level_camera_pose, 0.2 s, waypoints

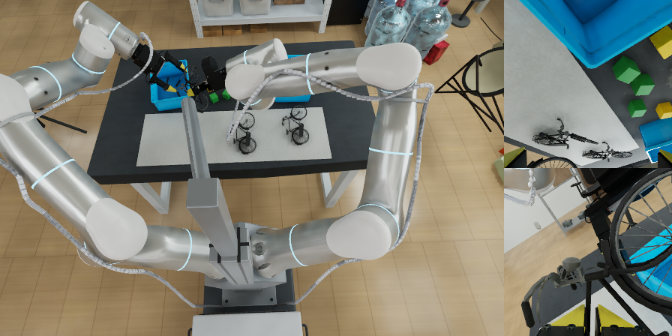R -250 791 721, -92 39 -1, 21 50 84, 3. L -308 821 813, 71 69 -16, 39 -19 90, 83. Camera 1000, -2 89 45, 100 2 0
R438698430408539499521550584003 L423705453571569484539481590083

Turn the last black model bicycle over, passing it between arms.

R433704427419557510546552572000 L420710460552584484556481581042
